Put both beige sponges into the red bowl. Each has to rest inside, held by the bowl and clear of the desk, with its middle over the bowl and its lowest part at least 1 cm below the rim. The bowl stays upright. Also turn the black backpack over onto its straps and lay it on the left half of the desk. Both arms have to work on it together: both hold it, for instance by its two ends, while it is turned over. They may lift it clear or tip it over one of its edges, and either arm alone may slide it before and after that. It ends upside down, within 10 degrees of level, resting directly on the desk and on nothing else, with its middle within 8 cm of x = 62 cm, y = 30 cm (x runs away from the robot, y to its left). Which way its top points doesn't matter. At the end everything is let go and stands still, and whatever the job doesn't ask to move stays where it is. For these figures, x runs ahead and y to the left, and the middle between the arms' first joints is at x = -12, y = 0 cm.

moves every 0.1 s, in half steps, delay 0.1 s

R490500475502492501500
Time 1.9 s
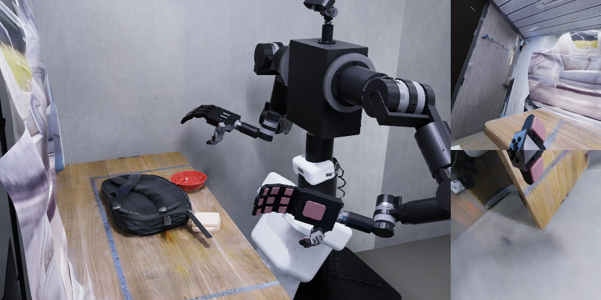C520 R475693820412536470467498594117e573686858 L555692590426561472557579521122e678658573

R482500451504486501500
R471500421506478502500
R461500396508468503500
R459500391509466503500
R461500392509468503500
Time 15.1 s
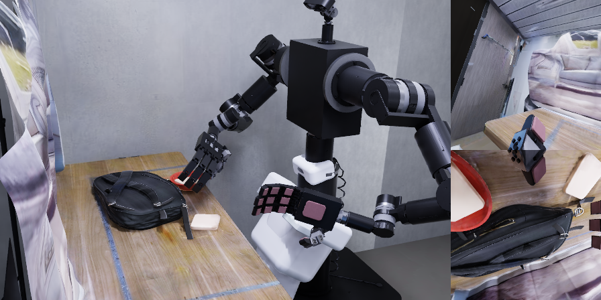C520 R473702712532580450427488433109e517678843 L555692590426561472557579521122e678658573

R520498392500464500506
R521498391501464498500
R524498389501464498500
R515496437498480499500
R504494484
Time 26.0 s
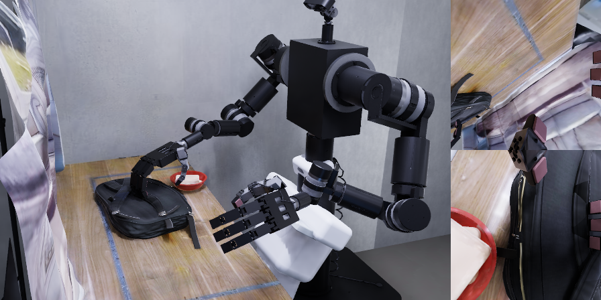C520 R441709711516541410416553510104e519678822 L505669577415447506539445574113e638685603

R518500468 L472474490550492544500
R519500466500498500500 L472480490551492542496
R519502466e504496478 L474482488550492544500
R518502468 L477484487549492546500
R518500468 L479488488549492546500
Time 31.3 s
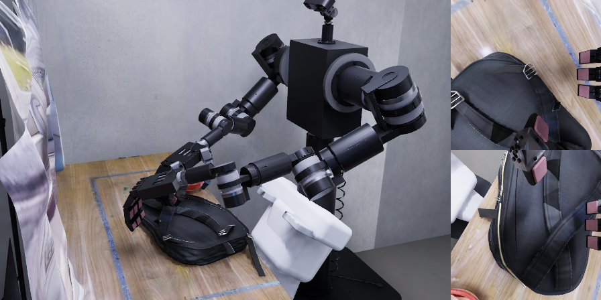C520 R466698679528543414418557502104e518669800 L449691627487546588568440542099e565650632

R401494521e423452508
R399492520505502498500
R401494519506502496495
R402490517503502497495 Le502506488
R413504517 L500524494e506510479
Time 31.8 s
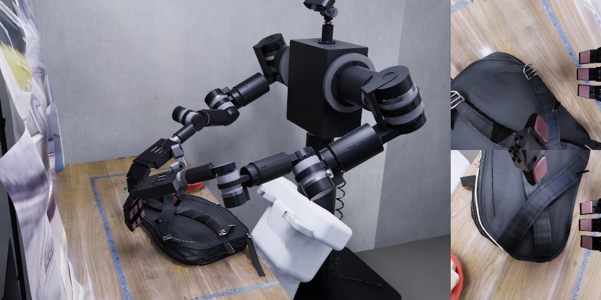C520 R437696684529546416420560505099e500656800 L449691628487545588568440541099e565650631

R424518515503500499500 L503550486
R459540508e503484475 L502560494
R489556502e522508476 L500564500
R505566498 L501564503
R502566501 L502564501
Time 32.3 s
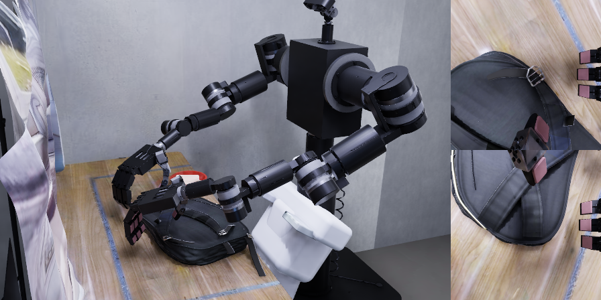C520 R427706686529547417420560505099e497651797 L449705626487547587568441542099e567653627

R512538509 L508536507
R522508516 L514508514
R531498526498502499500 L521502518
R541500534e551564536 L527502525
R544500537e554560533 L533504531
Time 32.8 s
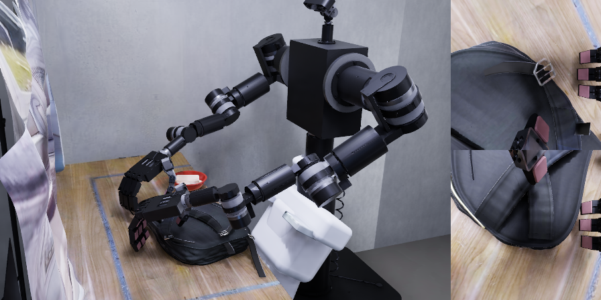C520 R433712690529547417420560506099e503658801 L452711629487546588568440542099e570656630

R547502534499504497500 L538502535
R546504536 L539502540
R548502537 L540502542
R546502536 L538500542
R547502534 L537500539e539530523
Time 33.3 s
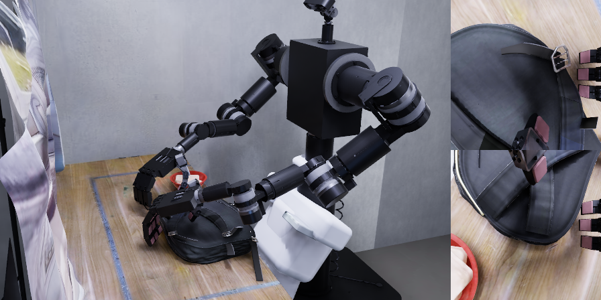C520 R447712701528546416421560507099e517673810 L464712640487546588568440542099e579664644

R547502534 L530500534e535528509
R546502536e533528538 L525502526
R527502520e514514524 L513500516
R504504506 L504500508
L498498506
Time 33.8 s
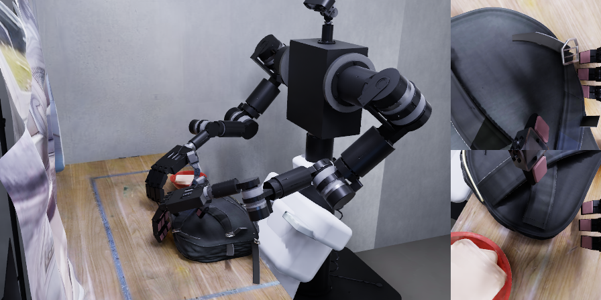C520 R456712707528546416421561507099e524679817 L469712644487546588568440542099e585668648

L498498506
L500498504
hold
hold
hold
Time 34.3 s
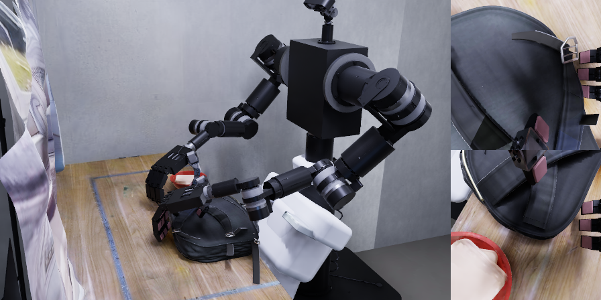C520 R456713707528546416421561507099e524679817 L469712645487546588568440542099e585668648

R500500500 L506500502
R502500501 L513500505
L520500509
L527500512e527522495
R502500501 L530502511e533526491
R504500501 L531504507
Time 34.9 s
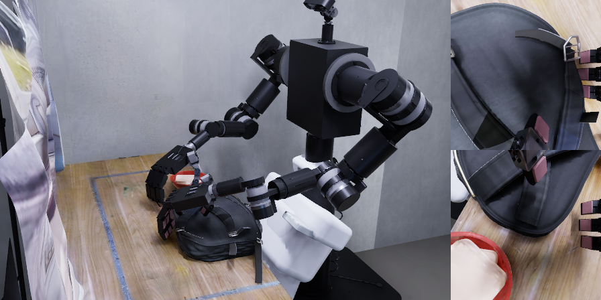C520 R456713707528546416421561507099e524679817 L474712647487546588568440542099e590671649

L517502506
L503502503
hold
hold
R500480500 L500478500
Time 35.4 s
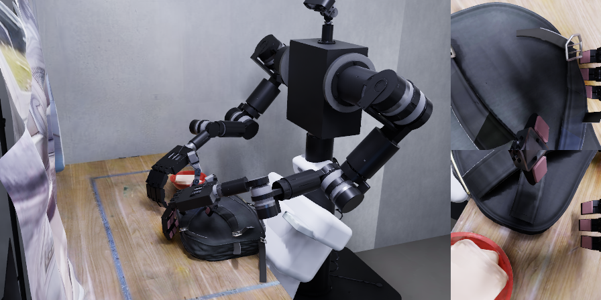C520 R456713707528546416421561507099e524678817 L476712648487546588568440542099e592672650

R498462499 L498458499
R497436497500500500508 L496434499498502499509
R495418496500500500508 L494412498498502499509e479494477
R510416497499496508507 L515412495496500511506e510512484
R527424501498494516500 L540426491491500520500
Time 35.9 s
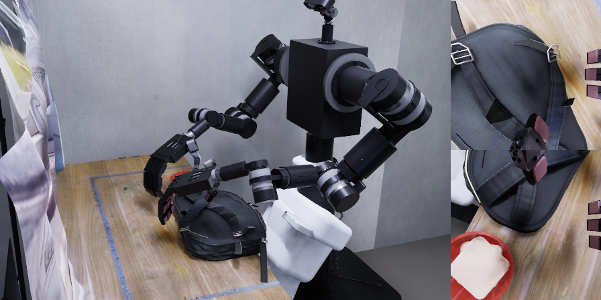C520 R456698707528547416420560507108e523677815 L477695648487546588569440541109e591672648

R554448505497490526500 L560442499491500524500
R577470505496484535500 L575452500491500531500
R585488508495486537500 L582460498490500533500e616548498
R586494510495488537500 L584462497490500533500e626544487
R588504511496490535500e570530564 L590486499488500534500
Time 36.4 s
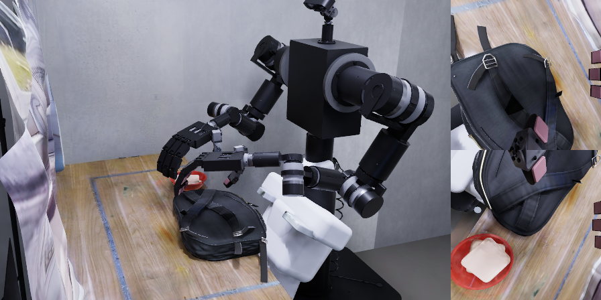C520 R473686709523551417406533495111e535683823 L495679647473548583582467546111e614681651

R588512509493492536500e581526564 L592504500489500534500
R586526510491494535500 L591528501493500531500
R584536510491496531500 L582544502492500529500
R551526506496498516500 L554536505497500514500
R545532504497502514500 L545544504500500513500
